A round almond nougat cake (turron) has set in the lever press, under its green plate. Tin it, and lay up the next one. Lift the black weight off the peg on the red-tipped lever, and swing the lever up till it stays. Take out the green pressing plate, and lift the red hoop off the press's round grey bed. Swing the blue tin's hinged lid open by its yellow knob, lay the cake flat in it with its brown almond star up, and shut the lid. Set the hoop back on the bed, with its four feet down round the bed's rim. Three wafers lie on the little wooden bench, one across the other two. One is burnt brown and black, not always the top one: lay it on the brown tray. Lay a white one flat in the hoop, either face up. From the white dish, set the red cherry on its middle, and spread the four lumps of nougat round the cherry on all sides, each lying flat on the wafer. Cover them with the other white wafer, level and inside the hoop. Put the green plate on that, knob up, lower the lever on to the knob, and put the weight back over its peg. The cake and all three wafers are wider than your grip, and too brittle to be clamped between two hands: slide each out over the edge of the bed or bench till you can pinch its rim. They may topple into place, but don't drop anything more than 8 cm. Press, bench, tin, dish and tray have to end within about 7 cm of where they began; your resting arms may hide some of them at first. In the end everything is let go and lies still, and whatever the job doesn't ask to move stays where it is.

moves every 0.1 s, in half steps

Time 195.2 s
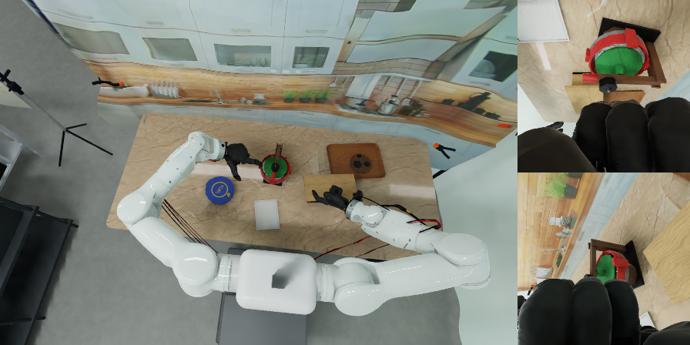C567 R576776351517556581598501479089e630683266 L484768369515593466583507556089e401717306

hold
hold
hold
hold
hold
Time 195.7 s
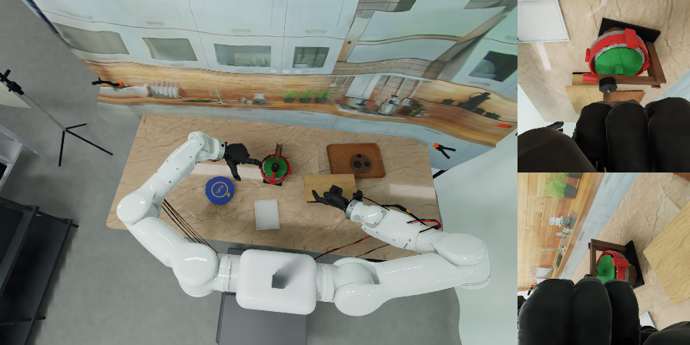C567 R576776351517556581598501479089e630683266 L484768369515593466583507556089e401717306

hold
hold
hold
hold
hold
